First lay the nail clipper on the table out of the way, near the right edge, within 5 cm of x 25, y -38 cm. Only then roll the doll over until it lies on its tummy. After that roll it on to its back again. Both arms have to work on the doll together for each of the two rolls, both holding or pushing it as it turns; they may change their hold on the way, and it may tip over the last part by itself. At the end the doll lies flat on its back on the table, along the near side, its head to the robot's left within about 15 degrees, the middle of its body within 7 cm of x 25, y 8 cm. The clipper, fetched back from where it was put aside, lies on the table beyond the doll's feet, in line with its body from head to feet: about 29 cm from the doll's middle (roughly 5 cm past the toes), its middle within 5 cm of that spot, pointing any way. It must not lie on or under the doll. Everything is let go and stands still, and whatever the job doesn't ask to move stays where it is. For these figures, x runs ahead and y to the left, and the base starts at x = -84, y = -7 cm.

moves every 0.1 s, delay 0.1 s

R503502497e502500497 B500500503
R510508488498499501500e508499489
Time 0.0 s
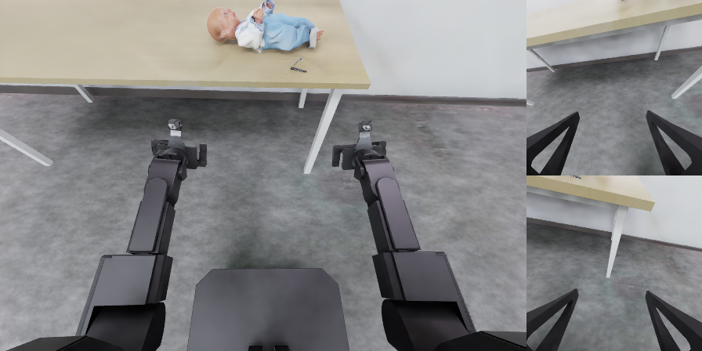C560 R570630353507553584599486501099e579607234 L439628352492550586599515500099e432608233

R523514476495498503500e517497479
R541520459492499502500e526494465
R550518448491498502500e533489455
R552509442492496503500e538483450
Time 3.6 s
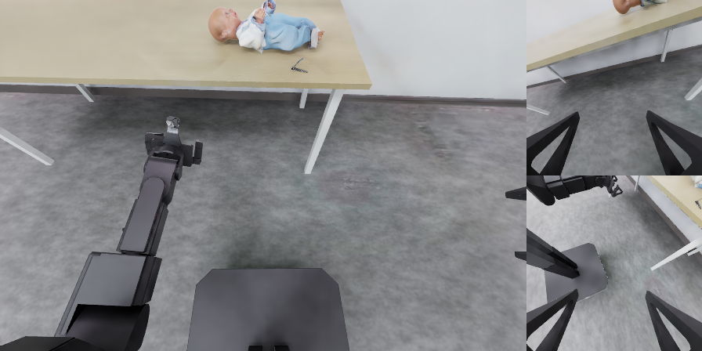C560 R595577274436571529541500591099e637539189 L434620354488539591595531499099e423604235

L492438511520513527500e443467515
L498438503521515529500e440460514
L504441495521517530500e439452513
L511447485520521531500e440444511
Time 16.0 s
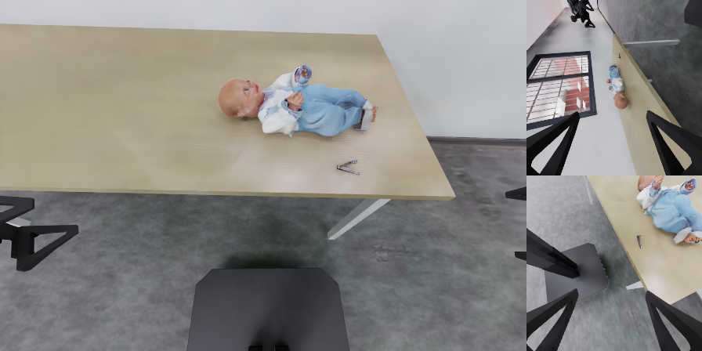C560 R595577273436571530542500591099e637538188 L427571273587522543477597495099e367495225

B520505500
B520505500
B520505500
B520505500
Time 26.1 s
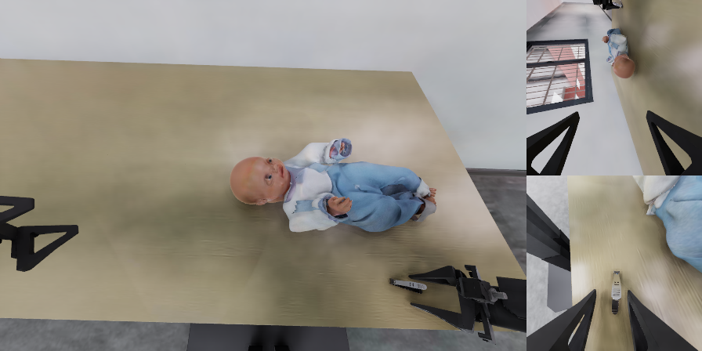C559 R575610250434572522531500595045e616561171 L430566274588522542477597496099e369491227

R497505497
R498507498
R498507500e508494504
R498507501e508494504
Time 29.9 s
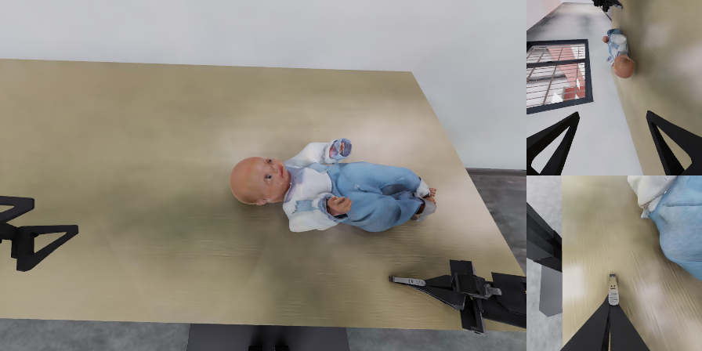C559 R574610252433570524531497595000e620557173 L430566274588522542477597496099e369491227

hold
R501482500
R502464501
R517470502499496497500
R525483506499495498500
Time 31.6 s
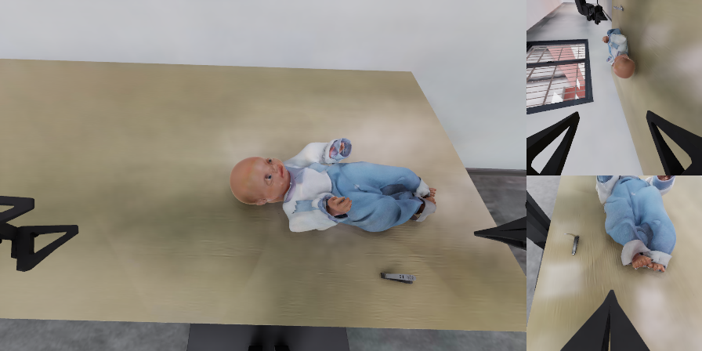C559 R610596274430568520523496597000e642536200 L430566274588522542477597496099e369491227

R533505512496498499500
R528512511497499499500e509470537
R524516510498499498500e506475535
R521517504496500497500
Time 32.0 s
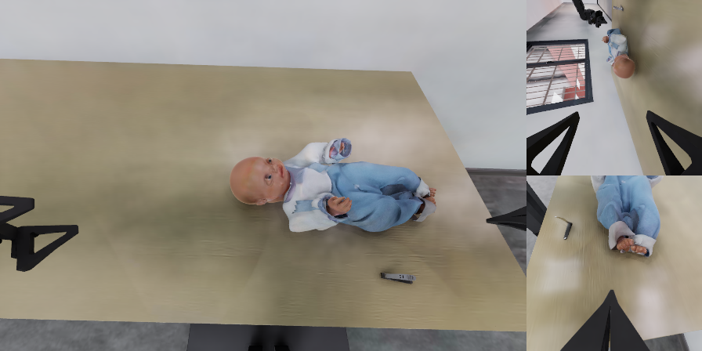C559 R621599280429569516519497598000e647524213 L430566274588522542477597496099e369491227

R512516502
R505515499
R501514498
R501512498
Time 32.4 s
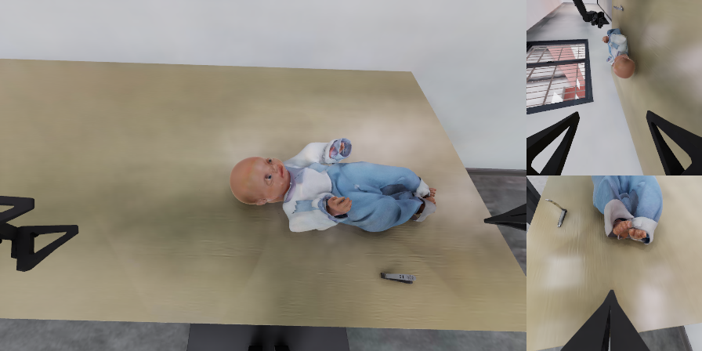C559 R624604281431570515519499598000e648523219 L430566274588522542477597496099e369491227

R502510499
R502506499
R502506499
R502508498
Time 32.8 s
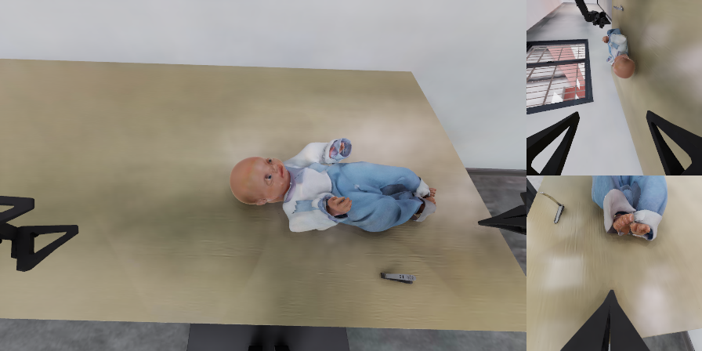C559 R624607281430570515519499598000e648526219 L430566274588522542477597496099e369491227

R502510498
R501507498
R502503499
R502501499
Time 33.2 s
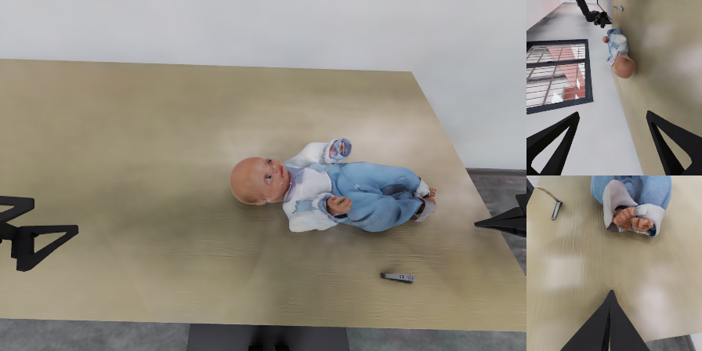C559 R624609281430570515520499598000e647528219 L430566274588522542477597496099e369491227

R502502499
R502502499
R502502499
R502501498
hold
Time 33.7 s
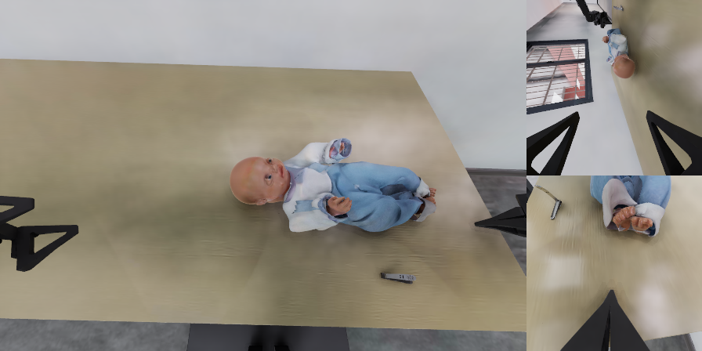C559 R625609281430570515520499598000e647527219 L430566274588522542477597496099e369491227

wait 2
R489488491500500500517
R477475483500500500517
R468475475499495499523
R464480480501495501514
R465486483502498502507
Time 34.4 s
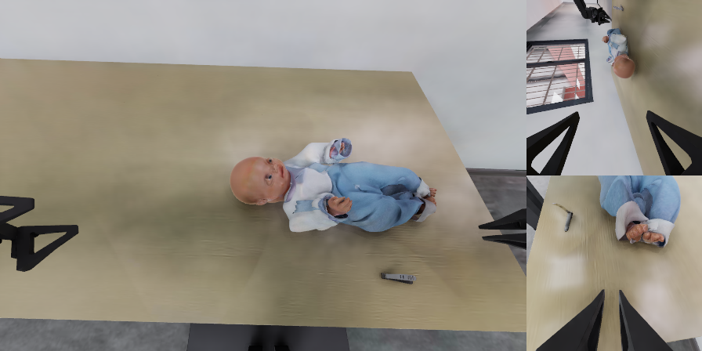C559 R618603275432572515521500598023e647522212 L430566274588522542477597496099e369491227

R464494477500499502508
R463497477500498502507
R463497477501498502500e494504478
R474497484e497498488
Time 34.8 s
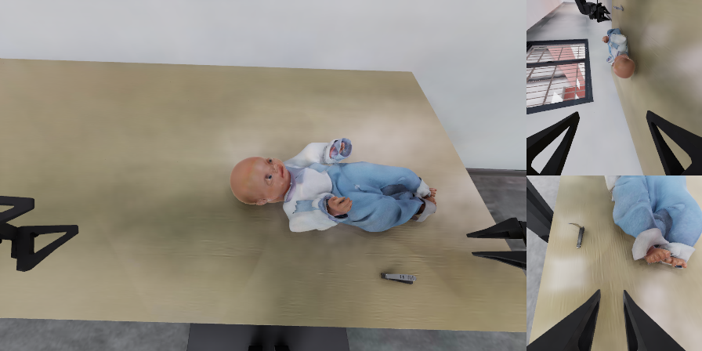C559 R606601268432572515521499598033e645527201 L430566274588522542477597496099e369491227

R475498481499497501507
R471498482500499500507
R464498477
R473497481500498503500
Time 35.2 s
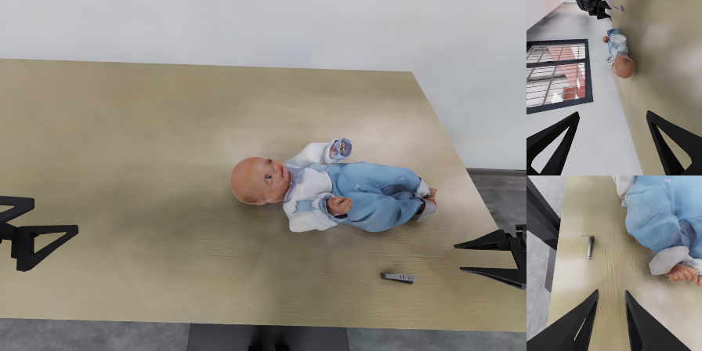C559 R597602262432572515521500598038e643527196 L430566274588522542477597496099e369491227

R478496486500498502507
R481498488500499500507
R479497486
R482497487
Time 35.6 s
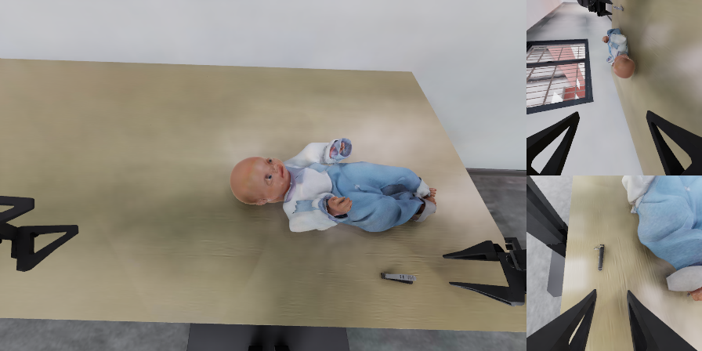C559 R590602257432572514521500598044e641529191 L430566274588522542477597496099e369491227

R485497489
R487498491
R488498492
R488498492
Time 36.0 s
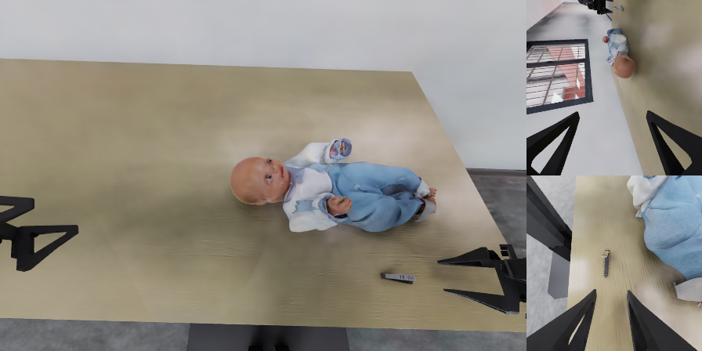C559 R587602255432572515520499598045e640529189 L430566274588522542477597496099e369491227

R487498491
R487498490
R490498492
R493498494
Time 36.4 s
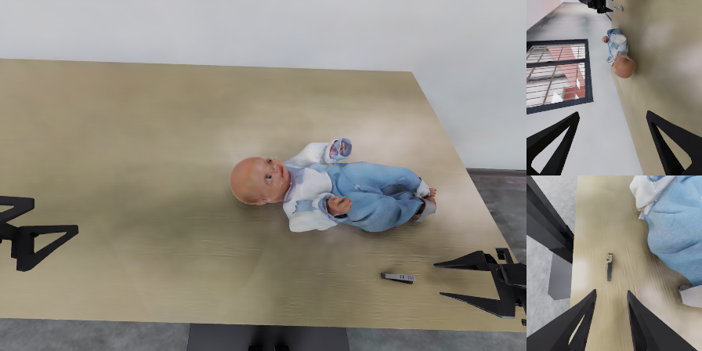C559 R584602253432572515520499598045e640530188 L430566274588522542477597496099e369491227

R495498496
R495498496
R495498496
R495498496
R497499497
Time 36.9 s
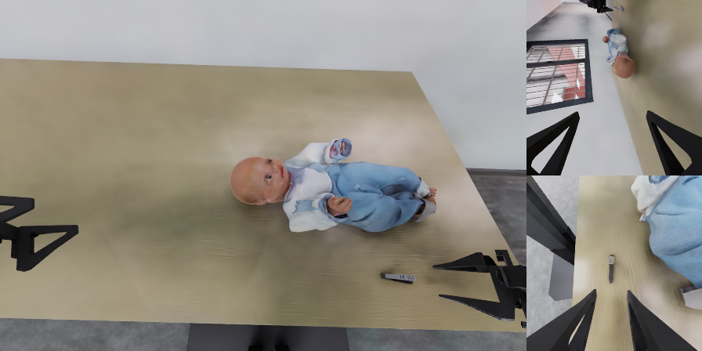C559 R583602253432571514520500598045e639530187 L430566274588522542477597496099e369491227

R498500498
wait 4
R487507502500501500500
R476512504
R477507504501500502500
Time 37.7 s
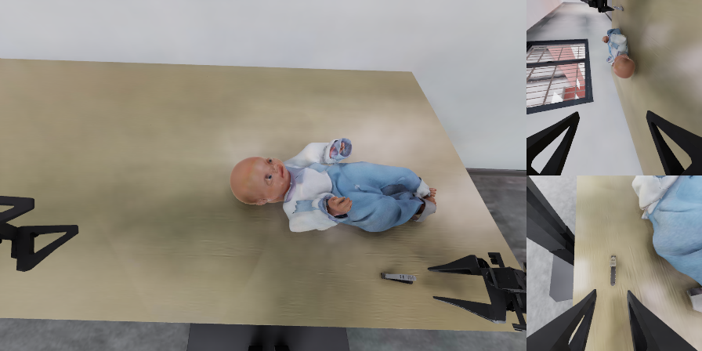C559 R580604252432572514521501598045e639531188 L430566274588522542477597496099e369491227

R482505508503500502500
R485507508
R485506507
R488505507
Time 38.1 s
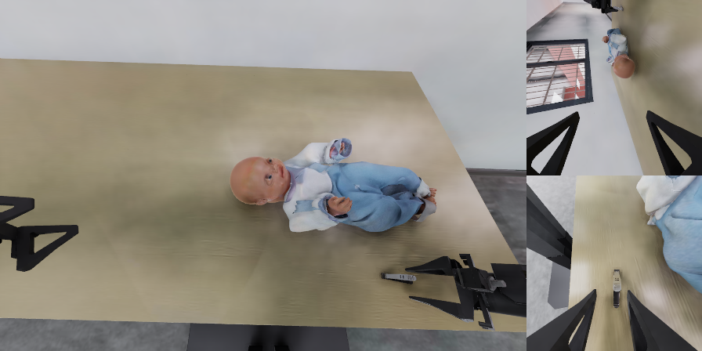C559 R572607252431571514522501598045e639537190 L430566274588522542477597496099e369491227

R493502507
R498503506
R501506506
R501506506
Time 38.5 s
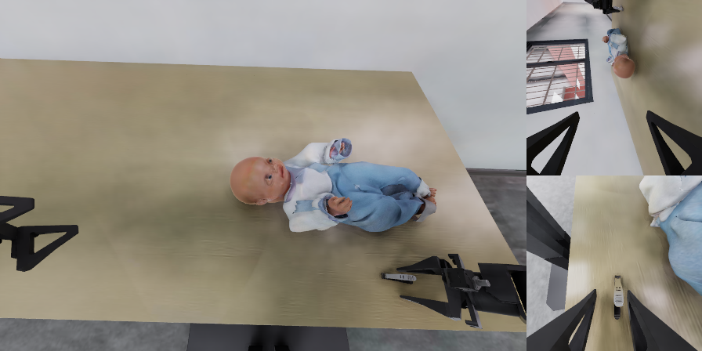C559 R570609253431571514521501598045e639540191 L430566274588522542477597496099e369491227

R502505507
R504507507
R505507507
R505507506
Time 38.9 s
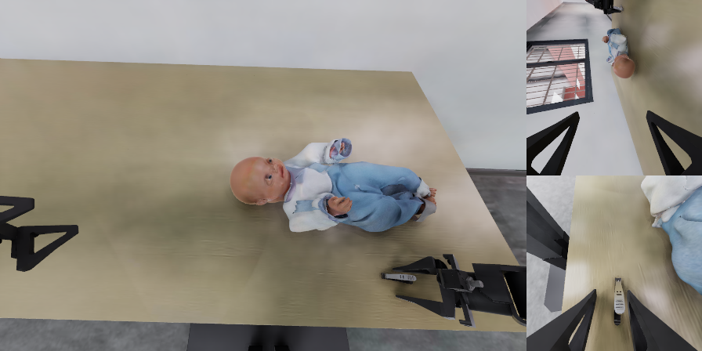C559 R569610253430570514520500598045e638541191 L430566274588522542477597496099e369491227

R505506506
R504506507
R504504507
R505504506
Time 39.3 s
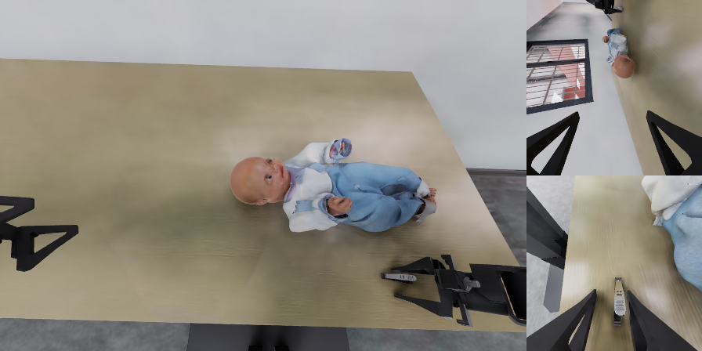C559 R569611253430570514520500598045e638542191 L430566274588522542477597496099e369491227

R505504505
R505504505
R505504505
R505504505
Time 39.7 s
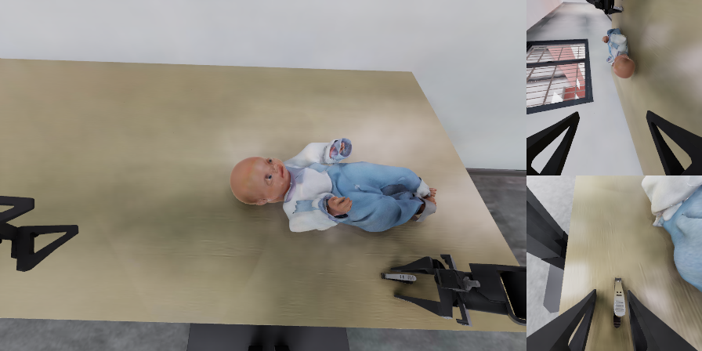C559 R569611253430570514520500598045e638543191 L430566274588522542477597496099e369491227

R505504505
R505504505
R505504504
R505504504
R505504504
R505504504
R505504504
R505503504
R504502504
R504502504500501498495
R505502504500501498495
R504502504500501498492
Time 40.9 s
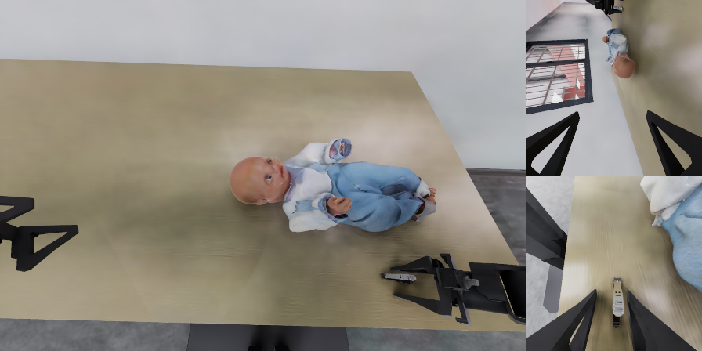C559 R569611253430570514520500598043e638543191 L430566274588522542477597496099e369491227

R504502503500501499492
R504502502500500499492
R504502502500500499492
R503502502500501499492
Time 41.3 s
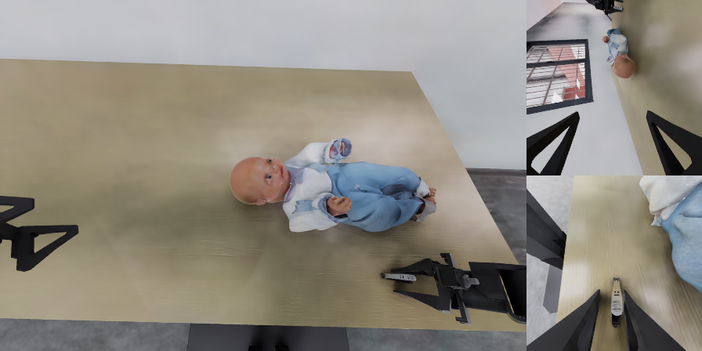C559 R569611254430570515521501598031e638543191 L430566274588522542477597496099e369491227

R503502502500501499492
R503502502500501499492
R503502503500501499492
R503502503500501499492
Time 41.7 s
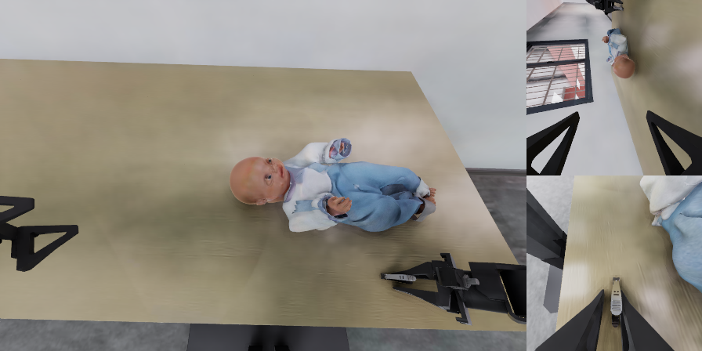C559 R569611253430570514521501598020e638543191 L430566274588522542477597496099e369491227

R503502502500501499492
R503502503501501499493
R504502503501501499494
R504502503501501499495
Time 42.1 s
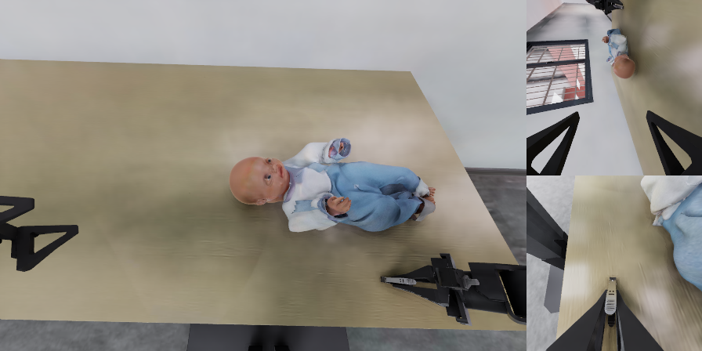C559 R568611253429569514520501598010e638543191 L430566274588522542477597496099e369491227

R504502503500501498495
R504502502500501498495
R503502502500501499495
R503502502500501499506
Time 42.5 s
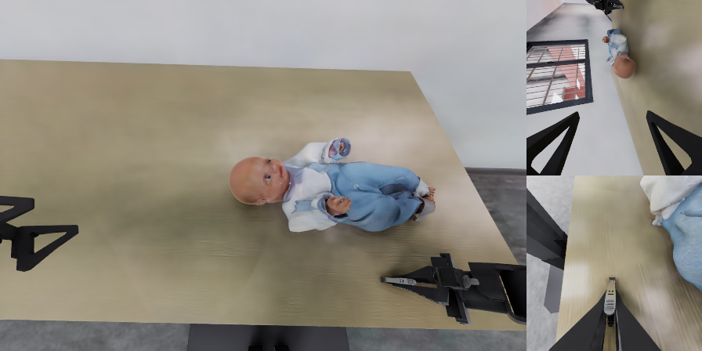C559 R568611253430570514521501598009e638543191 L430566274588522542477597496099e369491227

R503502502
R503502503
R503502503
R504502503
R504502503
R504502503
R503502503
R503502503
R504502503
R504502503
R504502503
R503502503
R505483504
R507463505
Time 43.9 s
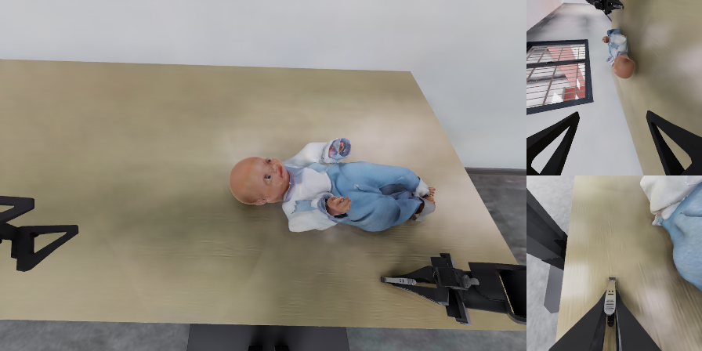C559 R569611254430570515522501598009e638542191 L430566274588522542477597496099e369491227

R516465505501497499500
R519477506502495501500
R526486511
R532494514
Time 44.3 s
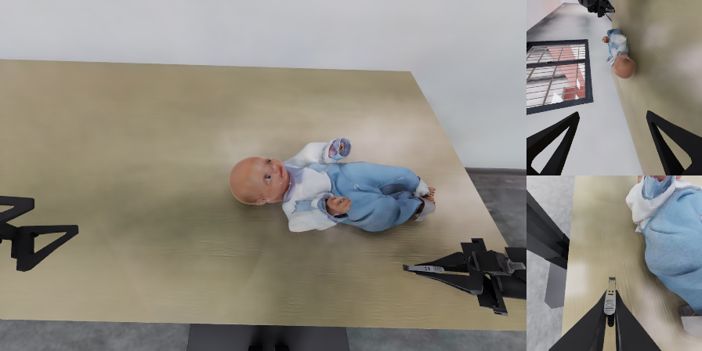C559 R577600258430570516521499598009e641532193 L430566274588522542477597496099e369491227

R533498514
R534500515
R522498512
R522496515501499500500
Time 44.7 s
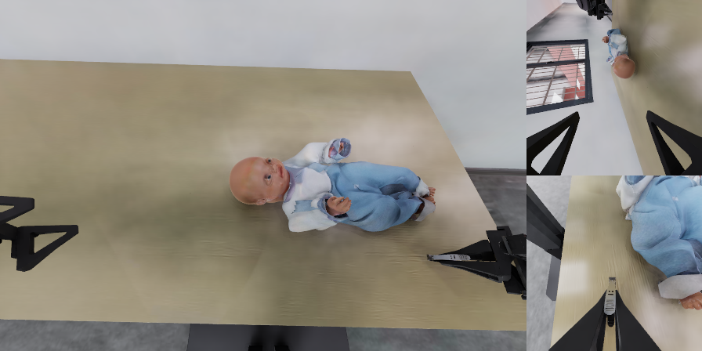C559 R590601263431571515522501598009e643529197 L430566274588522542477597496099e369491227

R525495515
R534497521
R522497514
R520497513
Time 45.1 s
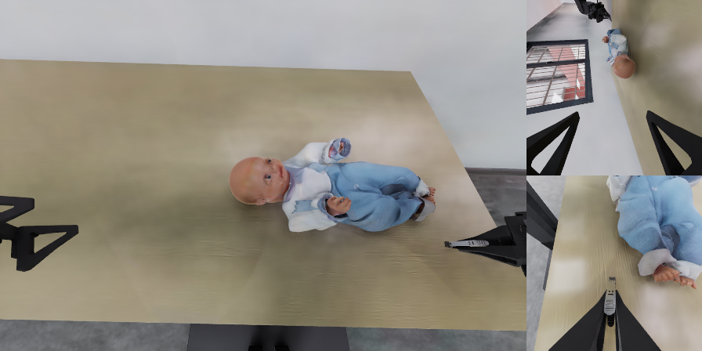C559 R601600269431571515521500598009e645527202 L430566274588522542477597496099e369491227

R523497513
R532497518500499500500
R521497512
R520499511e505480524
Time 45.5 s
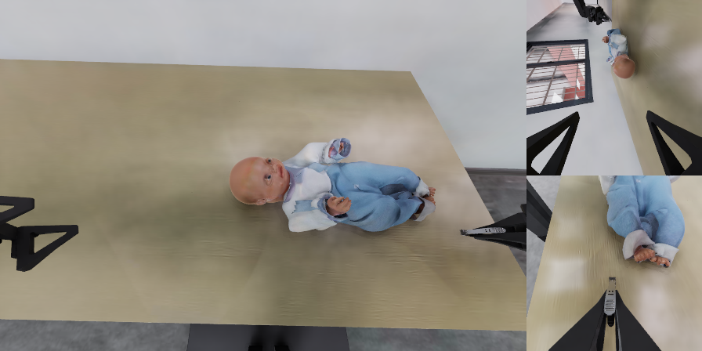C559 R612600274431571515520499598009e647523208 L430566274588522542477597496099e369491227

R523500513e505475532
R532502513497498498500
R519499509
R510509502
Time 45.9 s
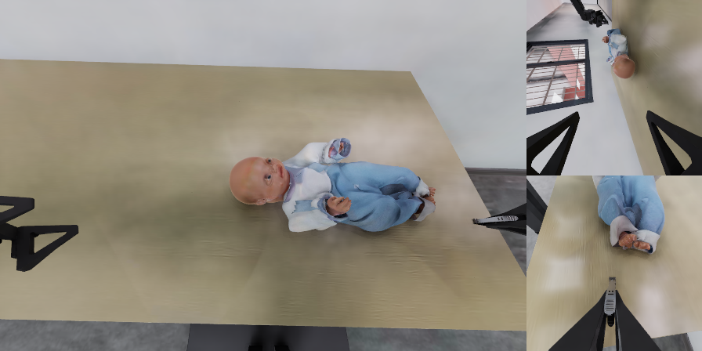C559 R621600280431570514519499598009e648516219 L430566274588522542477597496099e369491227

R503516502
R504517499
R500510506501501503500
R496510501
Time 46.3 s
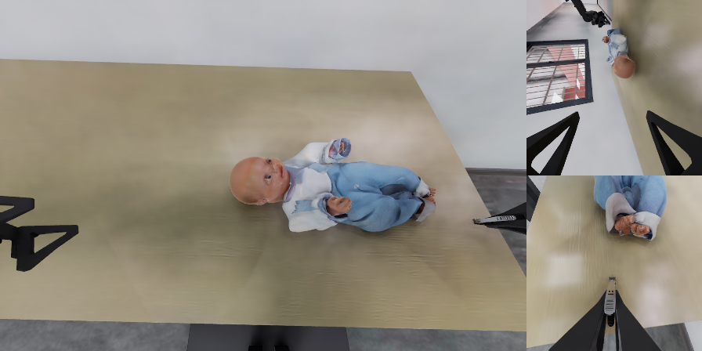C559 R626605281432572513519499598009e648518222 L430566274588522542477597496099e369491227

R495508500
R494506499
R495505500
R494505501
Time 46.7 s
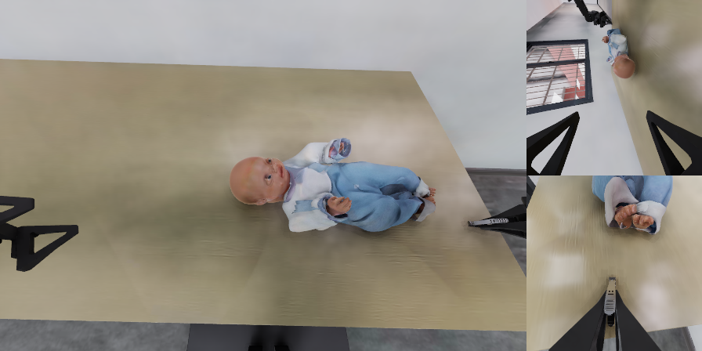C559 R626609281432572513519500598009e648523222 L430566274588522542477597496099e369491227

R494506500
R494505499
R494502499
R495499501
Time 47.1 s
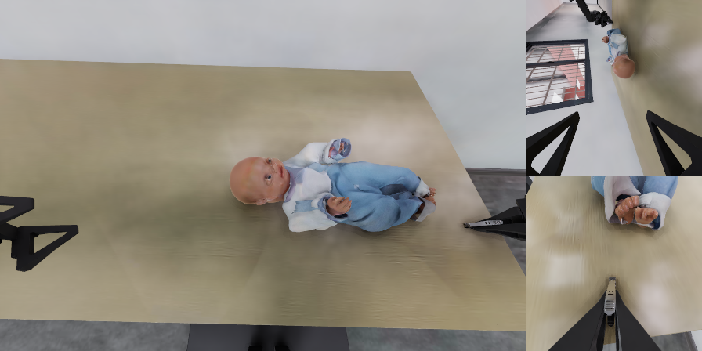C559 R626611280432572513519500598009e648526222 L430566274588522542477597496099e369491227

R495499500
R495499500
R494499500
R494499500
R495499500
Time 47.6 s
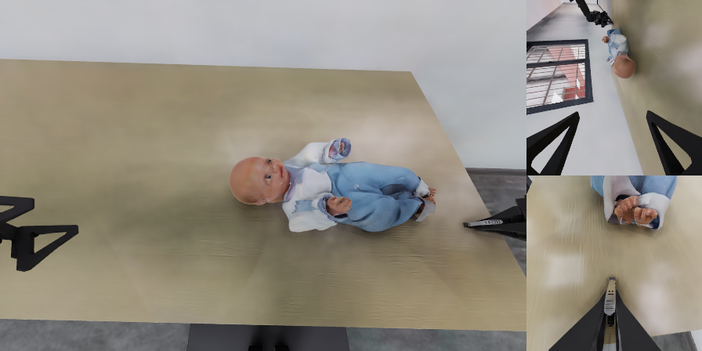C559 R626611281431572514519500598009e648526222 L430566274588522542477597496099e369491227

R496499500
R497500500
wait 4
R499500500500500500537
R499500500500500500537
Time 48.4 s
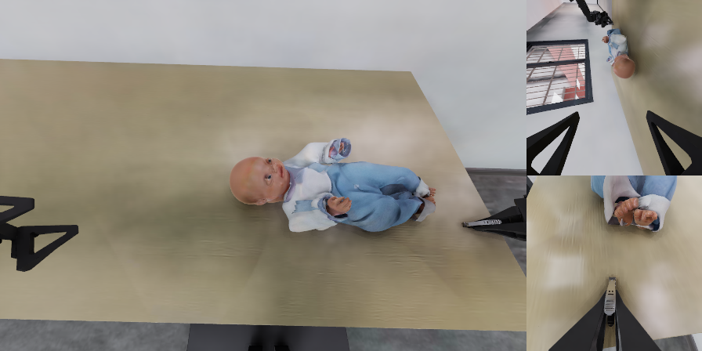C559 R625611281431571514519500598015e648526222 L430566274588522542477597496099e369491227

R500499500500500500525
R500500500500500500506
hold
hold
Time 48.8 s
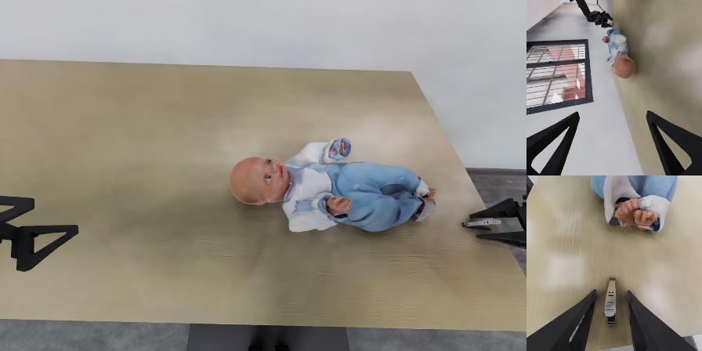C559 R625611281431571513519500598044e648525222 L430566274588522542477597496099e369491227

hold
R506486498 L509504499
R512473497 L518506499
R518472495499499497500 L522504498500502498500
R516471499503497498500 L528504498500503496500
R511471497506494500500 L531506499500502497500
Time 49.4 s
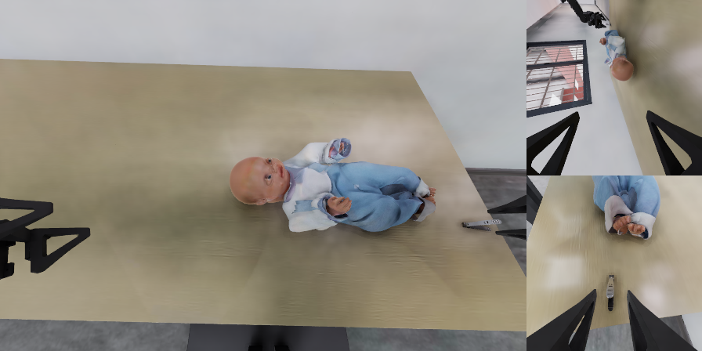C559 R628602282429569517520497598044e648514224 L435568274588524542475597496099e369493228

R508481493506490497505e491442541 L535506498500502497500
R505489495509488496505 L536504498501502497500
R492496501513490502505 L535505498501502497500
R491498500513490502500 L535504498500502496500
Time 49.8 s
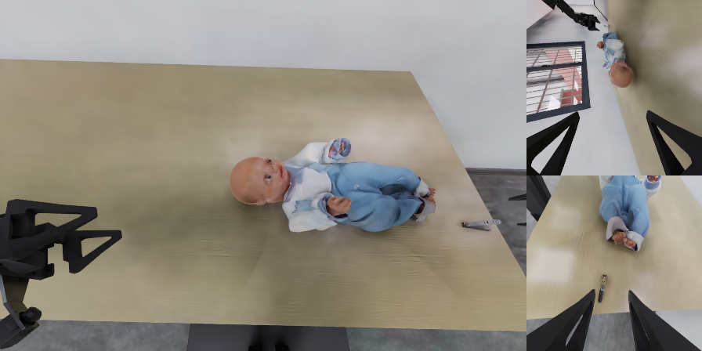C559 R630594283428566519507480598049e646497235 L446573274588525541475597496099e367500231

R493495504514489501500 L535505497500503497500
R494494505514489501500 L534504497500503497500
R494494505514489501506 L534503498501502497500
R494495504514490501506 L535504498501502497500
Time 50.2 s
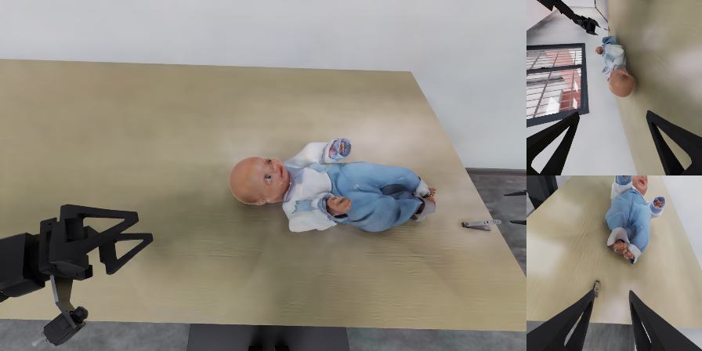C559 R627592285423561520492460591051e646497235 L457577273588524540475597496099e367510236

R493496505514490502506 L535503497500502496500
R492498503514490502500 L535503497501503497500
R493497506516491502500 L534504496500502497500
R495496505514490501500 L534503497500502497500
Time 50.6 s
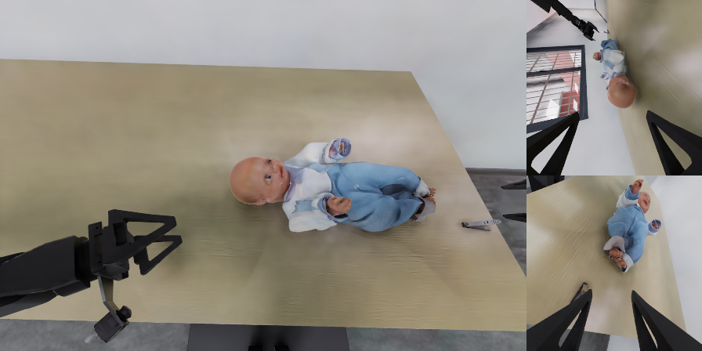C559 R624589287419554521480440577057e647500233 L469581273589524539476597496099e368522241

R495497506514490502505 L534504497500503497500
R495497508516491502505 L534504499501502497500
R498497510516492501506 L533505501501502497500
R499497509515491500500 L533504501500502497500
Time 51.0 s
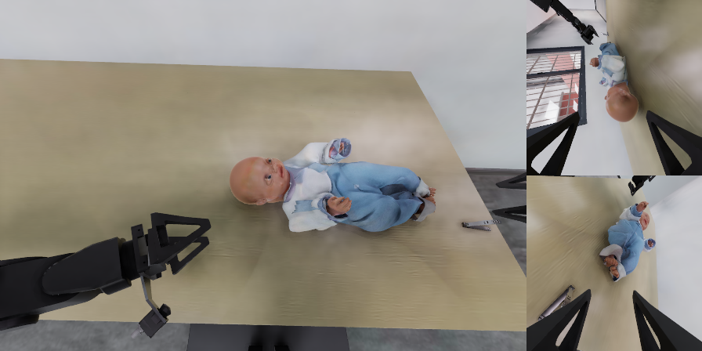C559 R619588288414547518471425559062e648506230 L481585273589523538476597496099e371535247

R497497511517491501505 L531505504
R497498510517492502500 L532505505501502498500
R496500510516492502500 L531507508501501498493
R496503509515492501500 L529508511501501498493
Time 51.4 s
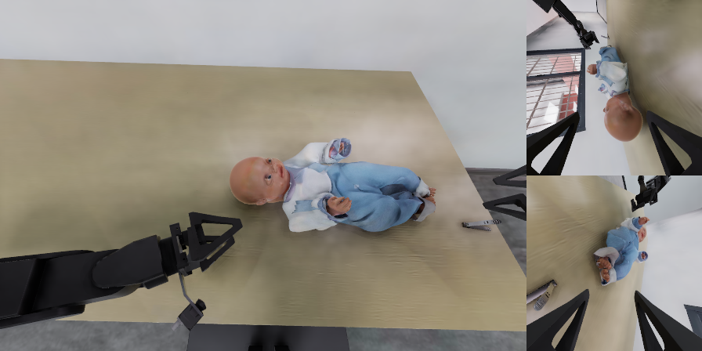C559 R616587290410542514465413535066e648515227 L492588274590522537478597496098e377548253

R492506510516492502506 L527511513501501499493
R492510508515493501506 L524511514
R495508507510497501500 L517507510
R498510504506498500500 L511505508
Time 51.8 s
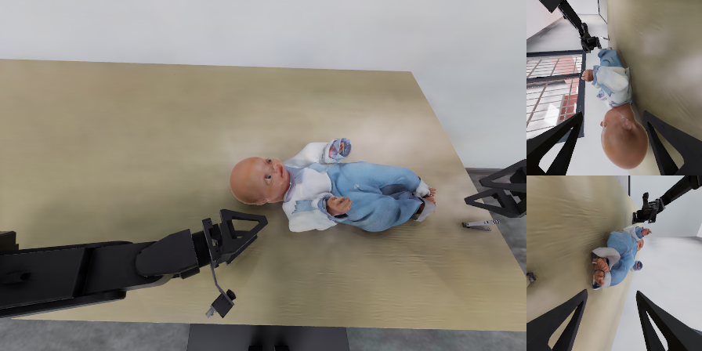C559 R610590292407536511465407512071e647528225 L502591277591521536479598497089e384558259

R498510503505497499500 L508505508
R496510504505499500500e498511506 L510504508
R497510502504499500500e499506507 L509502508
R500510500501498499500 L507501507
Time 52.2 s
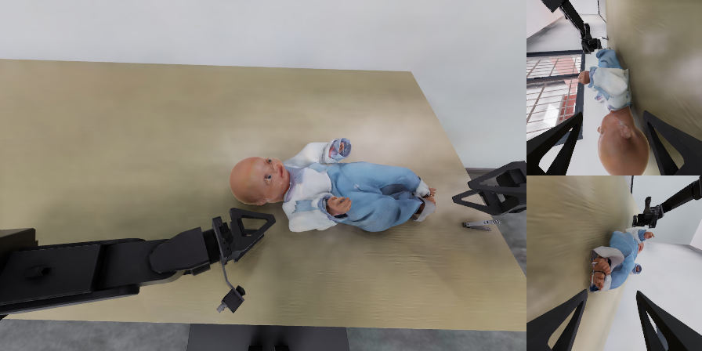C559 R608593293407535509465406502071e646534225 L505593278591521536479598497089e387561261

R501508502502499499500 L506502507
R499509501503499499500 L506501507
R499509500502499500500 L506501507
R500508501502500500500e499502507 L506501507
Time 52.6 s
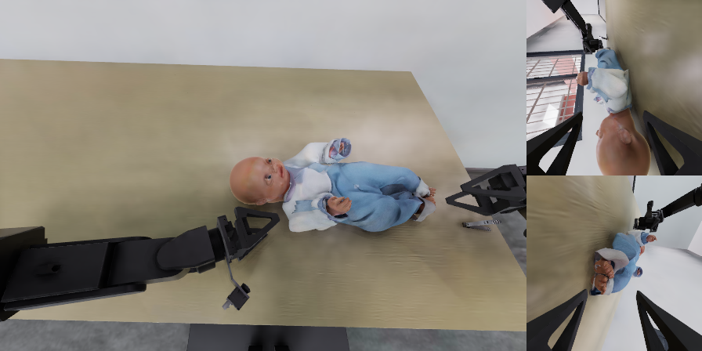C559 R606595293406534508465406498071e646536226 L507594279591521536479598497089e389562262

R502506502e500498507 L505500506
R504504500 L503500505
R507501501 L502499505
R507500502 L502499505
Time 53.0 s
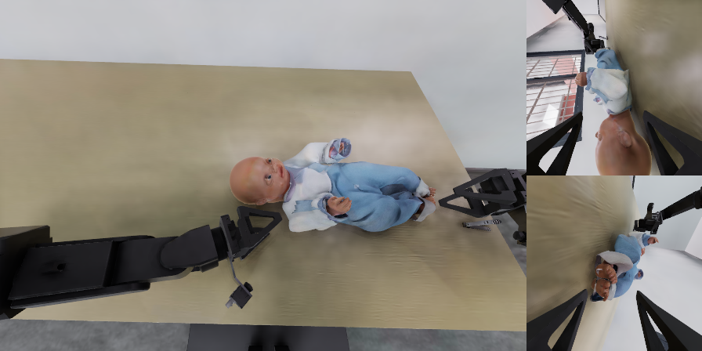C559 R604598293406533507467406497071e645537228 L508595279591521536478598497089e390563262

R507500502 L502499505
R507500502 L502499505
R505499501 L501499503
R503500501
hold
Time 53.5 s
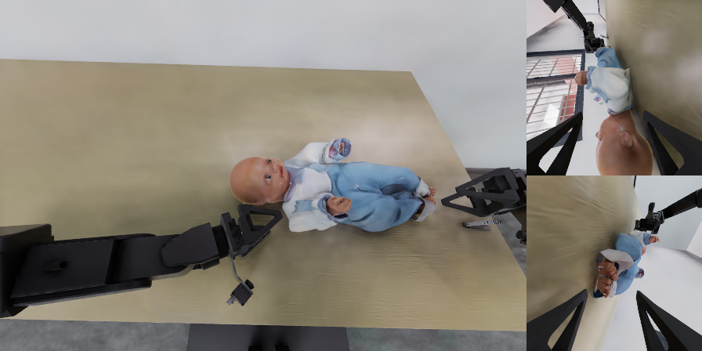C559 R606597293406534508465406497071e646537228 L508594280591521536479598497089e390563263

hold
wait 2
R488505501 L510504507
R480508502 L518506513500499501500
R479505500499498501500 L517504512
